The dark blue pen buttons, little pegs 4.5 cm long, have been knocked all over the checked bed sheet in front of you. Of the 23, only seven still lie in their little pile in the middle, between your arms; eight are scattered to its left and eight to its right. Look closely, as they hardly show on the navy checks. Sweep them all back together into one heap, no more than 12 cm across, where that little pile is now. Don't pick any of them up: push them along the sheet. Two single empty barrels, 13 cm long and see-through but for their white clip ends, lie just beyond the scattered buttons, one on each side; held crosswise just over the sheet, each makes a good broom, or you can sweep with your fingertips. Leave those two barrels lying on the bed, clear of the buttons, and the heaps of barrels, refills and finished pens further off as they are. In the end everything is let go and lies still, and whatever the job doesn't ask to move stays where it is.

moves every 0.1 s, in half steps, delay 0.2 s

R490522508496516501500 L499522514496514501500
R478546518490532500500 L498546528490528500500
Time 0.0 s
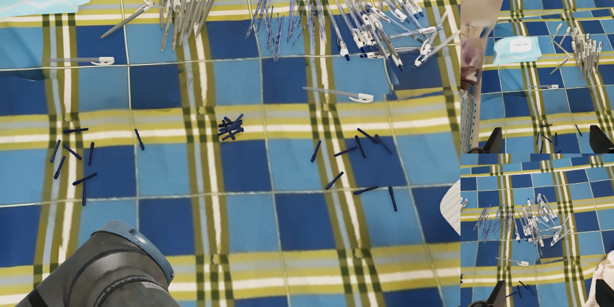C566 R574610347501587550600500498088 L419610350502587548600499498088

R456592533481566504487 L498592557481558504487
R436632547472592506487 L497630579474584507487
R419662560467616511477 L497662600469604512477
R410682566466630517478 L496684610466618515477
R403694569467638521480 L495694618467624521479
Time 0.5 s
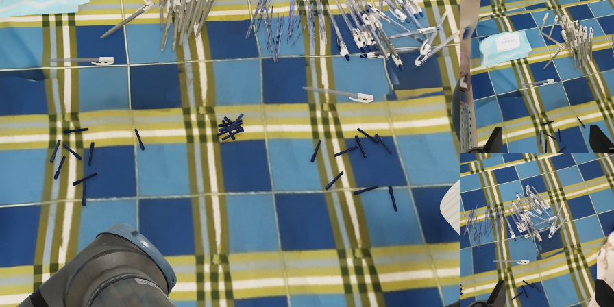C566 R569622352512591539595501469075 L419622358511591539596500473077

R398698572468642526481 L494700621468628526481
R396700571473642531481 L494702621471628530480
R396702573478642536482 L492704621474628533482
R405702569484632535484 L494706613480620535483
R412704565488624534485 L493706607484610533484
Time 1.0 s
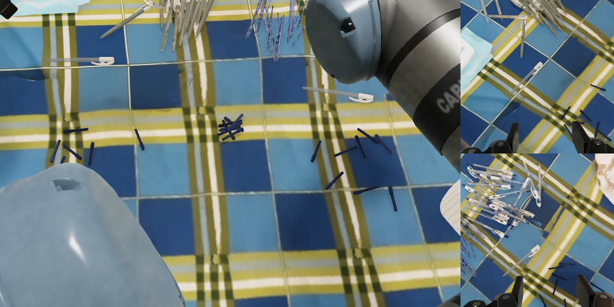C566 R554651362517598511551501414055 L417651375516598512560500420056

R424704555494604529490 L494706591490594528488
R437706545496588526490 L495704577494578525490
R454704533498566520495 L496702556496558518493
R466700523499548514495 L498700538497542514495
R481674512500530508500 L499674522498528508500
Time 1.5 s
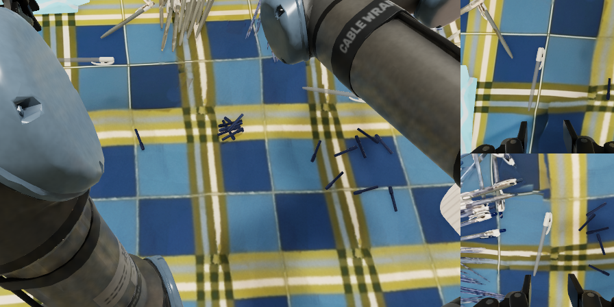C566 R542682372504600500496501400037 L416682390504600501512500401037

R490650506499518506500 L501650513499516504500
R496604501500510502500 L501604504500508502500
R498566500 L502566502
R500536500 L502536500
R500518500 L500518500
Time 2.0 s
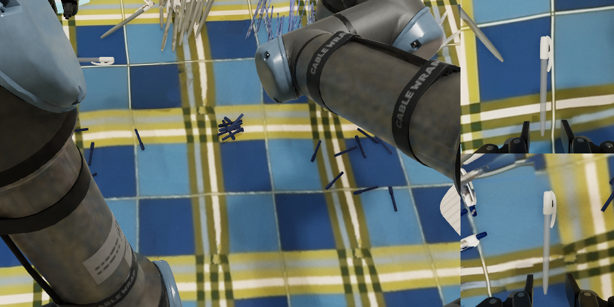C566 R539705373500600500483500402036 L416704393500600500501500400035

R500508500 L500510500
L500506500
hold
hold
hold
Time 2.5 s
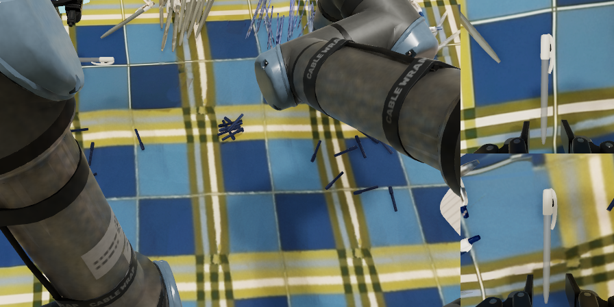C566 R539707373500600500482500402036 L416707393500600500501500400035

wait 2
R500516502 L500518500500504500500
R502532502502504500500 L500536500
R501536504 L500540502
R502536502 L500538502500504500500
R502526500 L502526502
R502516500 L502516500
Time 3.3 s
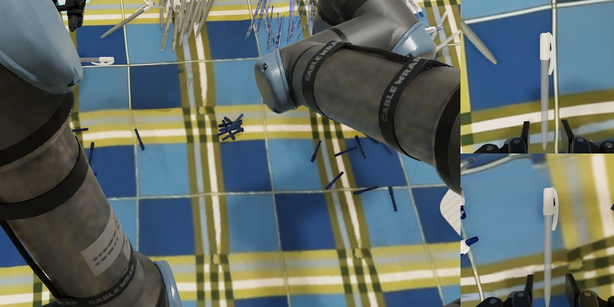C566 R539710373500600500481500402036 L416711393500600500499500400035

R502510500500500500488 L502508500500502500489
R502506500500500500488 L502504500500502500489
R502504500498500500479 L500502500500500500480
R502504498500500500480 L500502500500500500480
R502502498500500500476 L500500500500500500474
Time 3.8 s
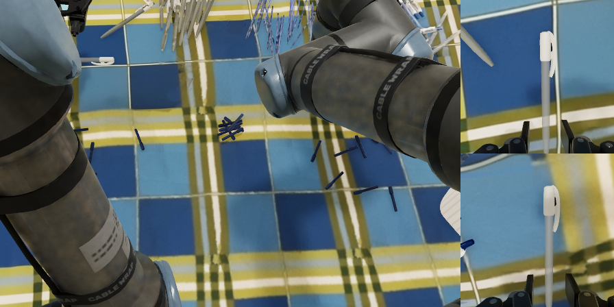C566 R539712374500600500481500402024 L416713393500600500498500400026

R502502500500500500477 L500500500500500500476
R502500500500500500485 L500500500500500500484
R500500500500500500486 L500500500500500500485
R500500500500500500493 L500500500500500500493
R500500500500500500493 L500500500500500500493
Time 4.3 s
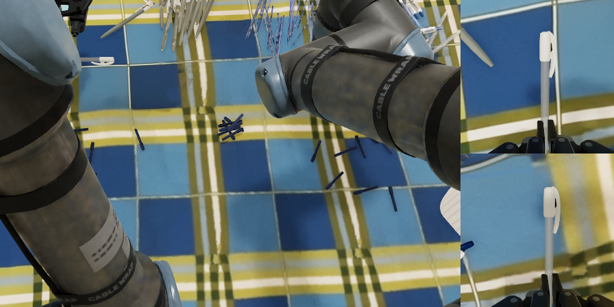C566 R540712373500600500481500402008 L416713393500600500498500400007

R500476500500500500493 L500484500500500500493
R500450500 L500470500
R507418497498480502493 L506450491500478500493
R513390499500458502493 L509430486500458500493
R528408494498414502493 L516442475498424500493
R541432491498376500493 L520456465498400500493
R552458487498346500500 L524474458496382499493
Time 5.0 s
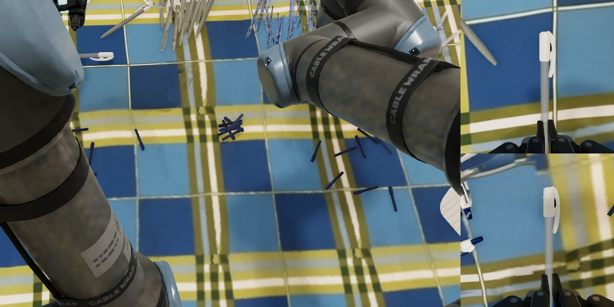C566 R541703373500600499491499400004 L417707392500600499509499400007

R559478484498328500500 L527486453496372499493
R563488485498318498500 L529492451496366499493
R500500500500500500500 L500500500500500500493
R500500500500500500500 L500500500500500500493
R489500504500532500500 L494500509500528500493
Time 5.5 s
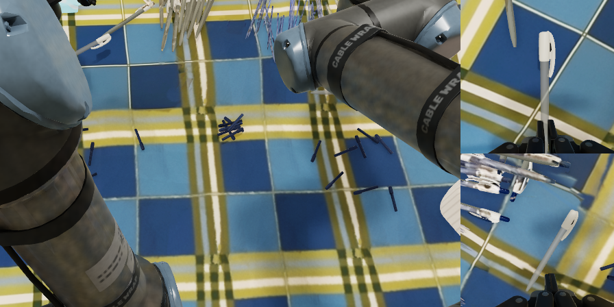C566 R548698371501600499562498421000 L420704385501600498565498424007

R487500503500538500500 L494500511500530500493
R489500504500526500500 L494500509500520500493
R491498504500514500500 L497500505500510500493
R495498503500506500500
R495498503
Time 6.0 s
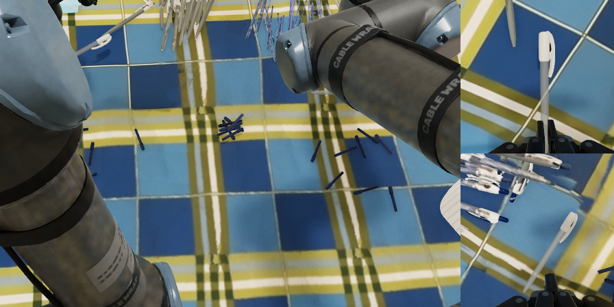C566 R547698371501600499551498414000 L420704386501600498556498417007

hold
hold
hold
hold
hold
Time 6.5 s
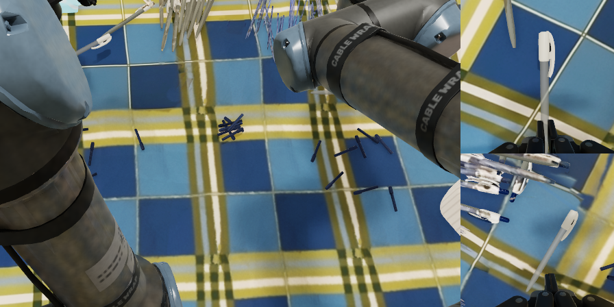C566 R547698372501600499550498413000 L420704387501600498555498416007

hold
R498508500502520500514
R492516500502540502511
R485532501502570502529
R481546502502594502529
R481552502502588500522
R484554500502578500523
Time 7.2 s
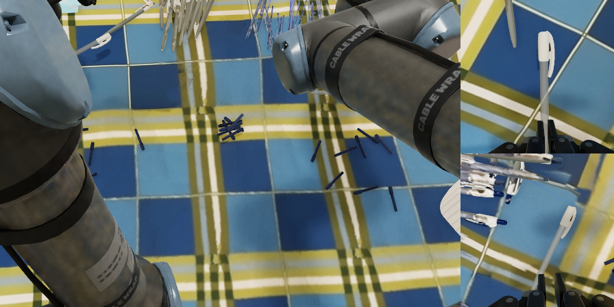C566 R545700372500600499533499405012 L420704387501600498555498417007

R490542500502552500508
R494528499502532500505
R498516500500518500500
R500508500500508500500
R500504498
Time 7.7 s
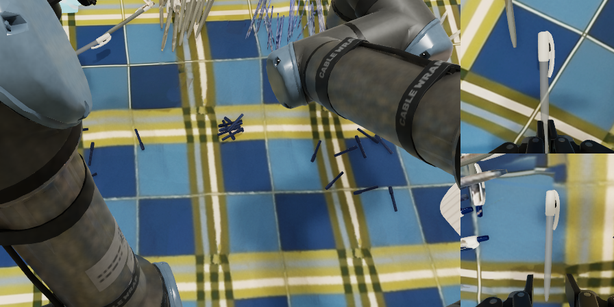C566 R543706372500600500502500400035 L420704387501600498555498417007

hold
hold
hold
hold
hold
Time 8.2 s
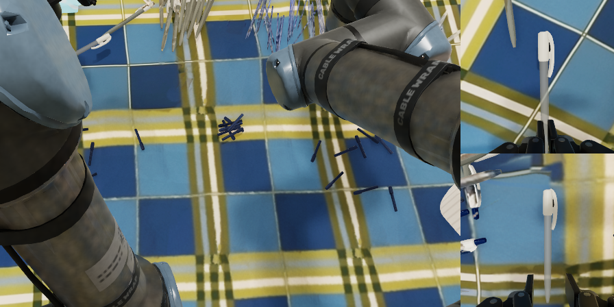C566 R543707372500600500500500400035 L420704387501600498555498417007

hold
R500518500
R500536502
R500538502
R500536500
R500524500
R502516500
R502508500500500500489
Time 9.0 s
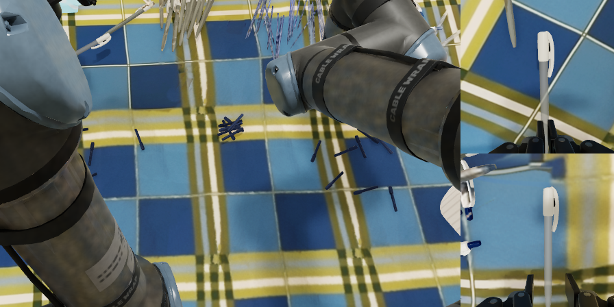C566 R543711372500600500500500400035 L420704387501600498555498417007

R502504500500500500489
R502502500500500500480
R502502500500500500481
R502502500500502500476
R502500500500502500476
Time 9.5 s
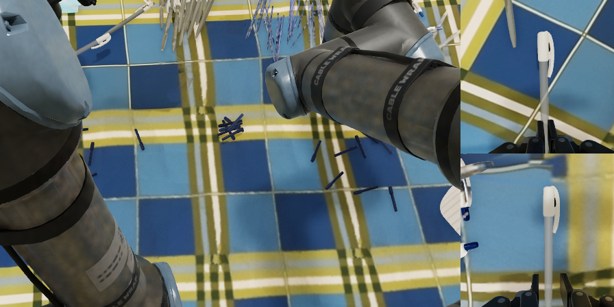C566 R543712372500600500500500400024 L420704387501600498555498417007

R502500500500502500485
R502500500500500500485
R500500500500500500493
R500500500500500500493
R500500500500500500493
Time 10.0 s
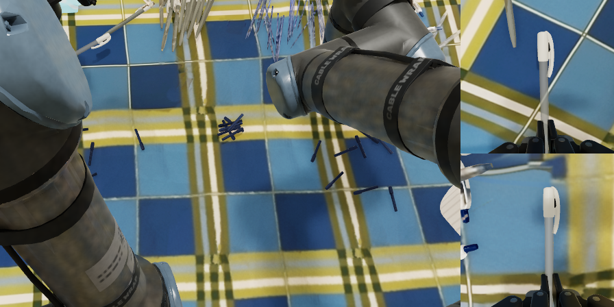C566 R544712372500600500499500400008 L420704387501600498555498417007

hold
R500472500 L503500497500488500493
R500446500 L504500493500478500493
R509416498500474500493 L510500484500456500493
R515392497500448500493 L513500476498436498493
R530412492500402500493 L519500469498416498493
R543436489500364500493 L520500464498402498493
R552462487500336500493 L523500462498394498493
R558478486502318500493 L523498460498388498493
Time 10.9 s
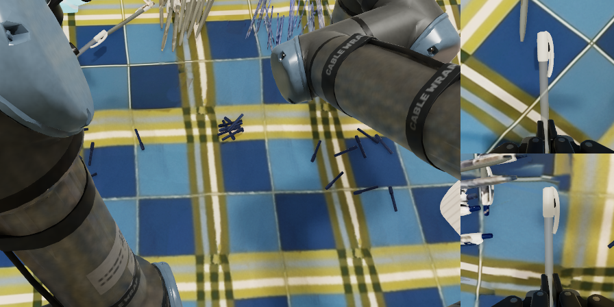C566 R546700371500600500526500403008 L422704384502600498577497437007

R561488485500308500493 L524498458499386496493
R565494482500298500493 L524498458499384496493
R568498480500288500493 L524500458499384496493
R572498481500280500493 L524500458499382496493
R574498479500270500493 L524500458499382496493
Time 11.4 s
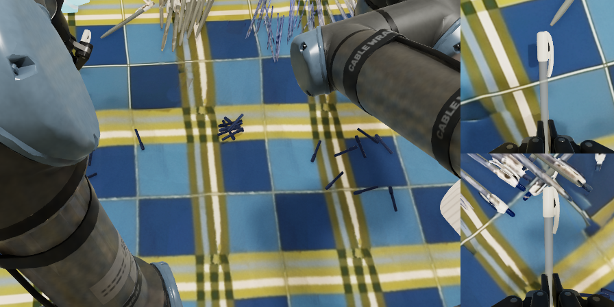C566 R554698370500600500589500454008 L425704378505600500599495491007

R578498478500260500493 L524500458501382496493
R581498477500252500493 L524500458501384496493
R585500476500242500493 L524500458501384496493
R587510476500234500493 L520518464503396497493
R590522475500226500493 L517536467503410497493
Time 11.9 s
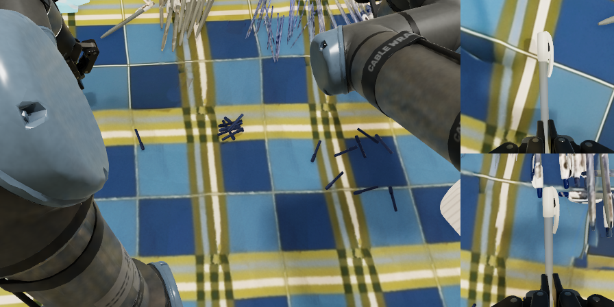C566 R561698368500600500594500534008 L429704372506600503586493550007

R578556478500260500493 L513548476502436498493
R567588482500294500493 L509556486500460498493
R554596485500332500493 L506548491500478498493
R542600487500370500493 L503538495500490500493
R531582490500408500493 L503524497
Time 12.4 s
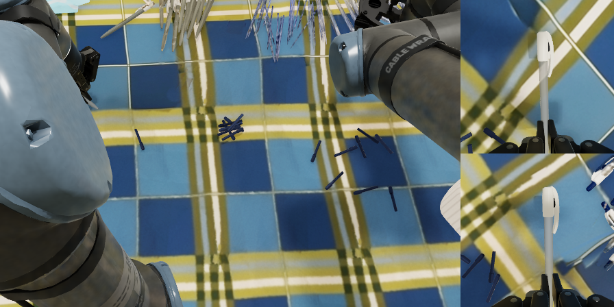C566 R569702366500600500539500592008 L431709368505600506562492578007

R518556494500444500493 L500514498
R509532496500470500493 L500508498
R505516497500486500493 L500504498
R502508498500494500493 L500504498
R502504500
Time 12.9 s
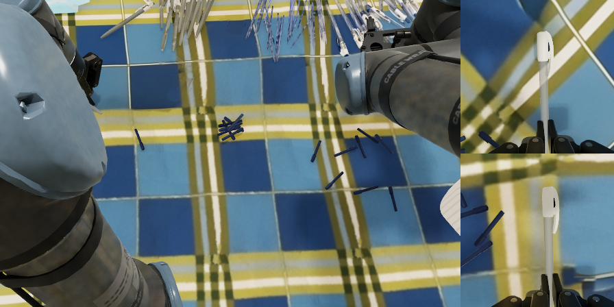C566 R573712365500600500500500600008 L431712368505600507561492579007

hold
hold
hold
hold
hold
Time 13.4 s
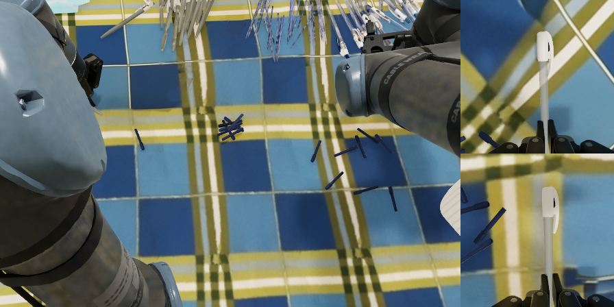C566 R573712365500600500499500600008 L431712367505600507561492579007

R497498469500510500493 L502500462503474495493
R493498437500520500493 L505500421508448492493
R493500412500528500493 L503498394510424492493
R491500400500532500493 L502498378510406494493
R492500398500536500493 L500498379507392497493
R493500400500536500493 L499498385502380498493
R493500402500538500493 L497500403502370500493
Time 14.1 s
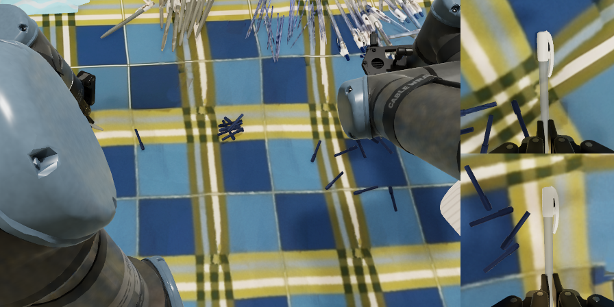C566 R572712354500600499512501599008 L432712354505599512531487594007

R495500403500538500493 L493500421500364500493
R497500403502542500493 L490500443500362500493
R499500403502544500493 L488500461500362500493
R501500404502552500493 L485498474500362502493
R503502404500556500493 L483498484500362502493
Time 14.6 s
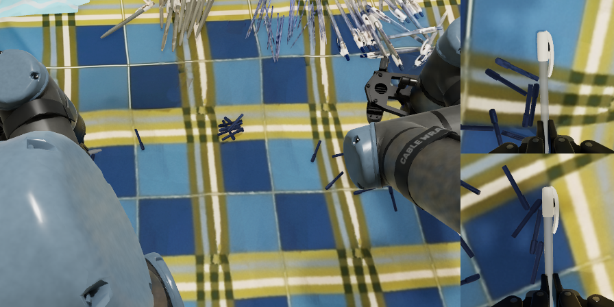C566 R572712339500600500532500595008 L431712342496599512464487592007

R506502405500568500493 L482498490500364502493
R508502406500576500493 L480498496500364502493
R512502408500588500493 L480500496500364500493
R513502413500598500493 L482500496500364500493
R508502424500606500493 L486500497500364500493
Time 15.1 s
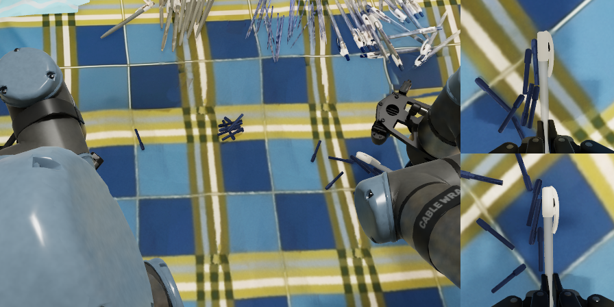C566 R573712325500600500562500578008 L428712339489599506412487546007

R504502435500610500493 L491498496500364502493
R493502449500610500493 L501498496500364502493
R484502460500610500493 L509498498500364502493
R467502472500608500493 L528498502500366502493
R453500481500608500493 L543498509500368500493
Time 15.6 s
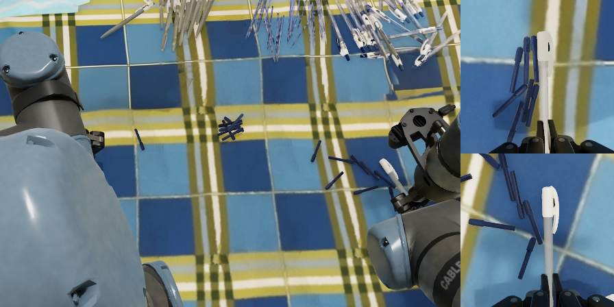C566 R573712315500600500594500533008 L427712338488599497404487477007

R434500494500602500493 L568498525500390500493
R419500505498596502493 L588498540500410500493
R411502513498580502493 L596500556500456500493
R407502521498566502493 L600500569500494500493
R405500530500548500493 L598500575500530500493
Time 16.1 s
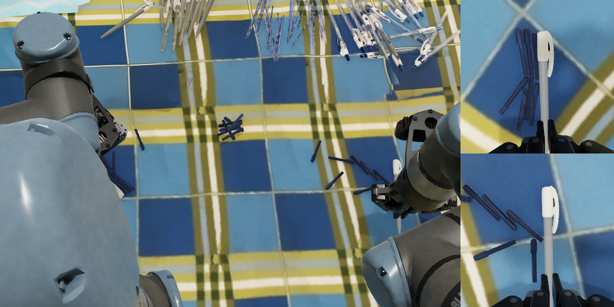C566 R564712314500600500598500480008 L436712342491599490433487427007

R407500533500536500493 L596500576500554500493
R408500535500524500493 L599500573500564500493
R500500500500500500493 L500500500500500500493
R500500500500500500493 L500500500500500500493
R505500497 L482500488500488500493
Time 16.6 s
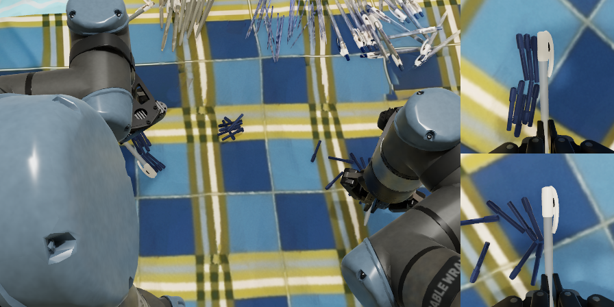C566 R556712317500600499593500463008 L449712352489599492421487441007

R502500498 L490500492500492500493
R505500497 L497500497
R502500498
hold
hold
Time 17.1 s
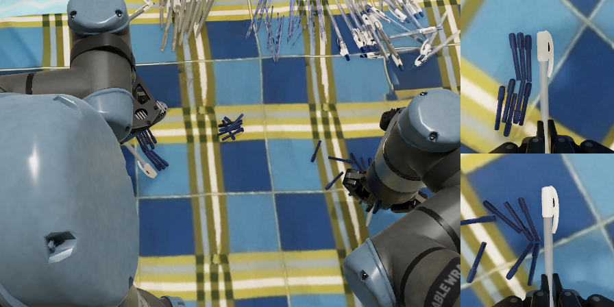C566 R556712317500600500593500462008 L447713350490599492424487437007

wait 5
R498500500500498500493 L498498500502502498493
R496498499500496500493 L494498501503502495493
R476498509500502500493 L517498516503516495493
R453498518500508500493 L540498533503532497493
R432498528500512500493 L566498545502544498493
R500500500500500500493 L500500500500500500493
R500500500 L500500500500500500493
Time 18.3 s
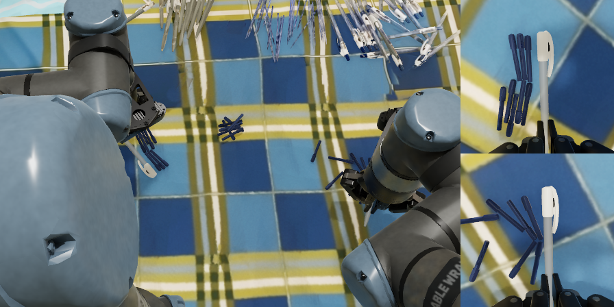C566 R555712317500600499593499462008 L450712352491599493419489442007

R513498495 L486500491500492500493
R525498489 L489500494500494500493
R523498491 L497500497
R516498493
R509500496
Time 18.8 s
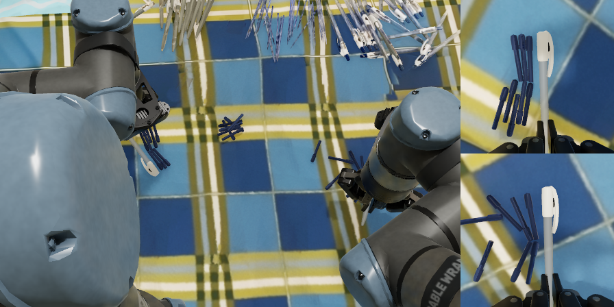C566 R555712316500600499593499462008 L450712352491599493419489443007

R504500499
hold
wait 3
R490500488496500491493 L523500517500516500493
R481500475492500482493 L548500535500530500493
R465500484493500484493 L578500546500542500493
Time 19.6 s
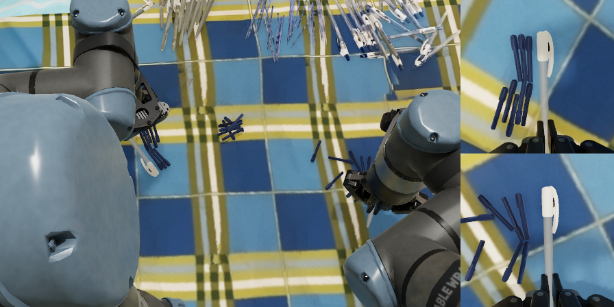C566 R556712316500600499593499462008 L450712352491599493419489442007

R450498495495498487493 L599500551500550500493
R500500500500500500493 L500500500500500500493
L500500500500500500493
R511500498 L481500492500490500493
R522500495 L487500493
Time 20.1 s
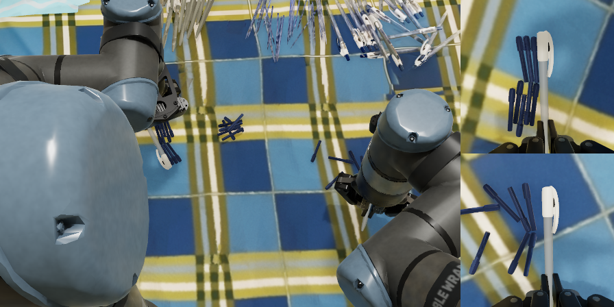C566 R554712315505600497593494463008 L457712357491599495411489455007

R521500496 L495500497
R517502498
R511500498
R504500499
hold
